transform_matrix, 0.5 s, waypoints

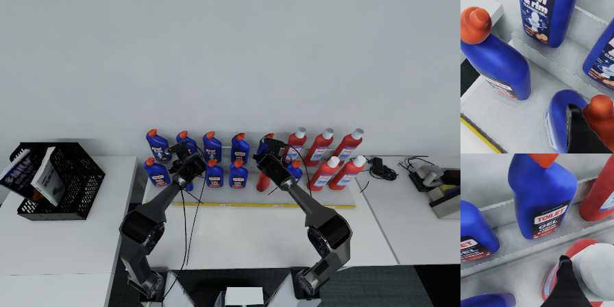R 437 -182 256, 63 -27 -73, -36 -93 3, 40. L 437 221 225, 54 45 -71, 60 -80 -4, 30. Camera -71 30 947, 62 -4 -79, -2 -100 3
right matrix: 0.688 -0.362 0.629 0.437 -0.243 -0.932 -0.270 -0.182 0.684 0.033 -0.729 0.256; gripper: 0.040
left matrix: 0.586 0.604 0.540 0.437 0.407 -0.796 0.448 0.221 0.700 -0.043 -0.713 0.225; gripper: 0.030

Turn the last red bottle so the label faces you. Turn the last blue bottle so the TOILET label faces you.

right matrix: 0.666 -0.357 0.654 0.435 -0.245 -0.934 -0.260 -0.182 0.704 0.013 -0.710 0.274; gripper: 0.000
left matrix: 0.569 0.595 0.567 0.438 0.405 -0.803 0.437 0.219 0.716 -0.018 -0.698 0.242; gripper: 0.000
